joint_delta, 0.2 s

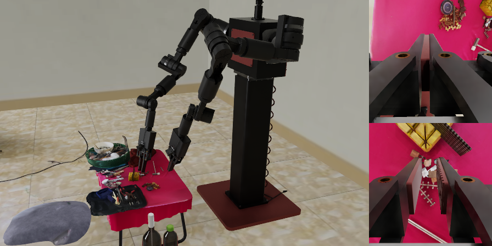R joints -48 95 75 -33 19 52 8, 542 -86 37, 23 10 -97, 42 -91 0, 16. L joints -12 59 -132 100 115 8 -130, 466 188 159, 12 -40 -91, 23 -88 42, 0. Camera 941 1677 956, -32 -88 -34, -94 34 0

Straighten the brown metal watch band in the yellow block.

R451453465324518612546499 L508496494500504501499500
